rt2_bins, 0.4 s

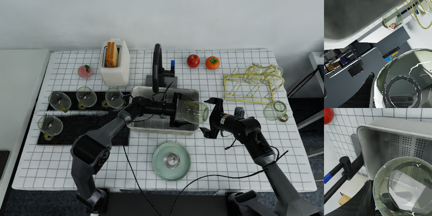R 308 -150 233, 51 36 -78, -85 12 -51, 99. L 340 -95 203, 4 -96 -28, 84 -12 53, 88. Camera 9 -1 937, 42 3 -91, 3 -100 -2

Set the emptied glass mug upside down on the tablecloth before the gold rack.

0 131 130 123 128 128 128 0 128 128 128 128 128 128 135
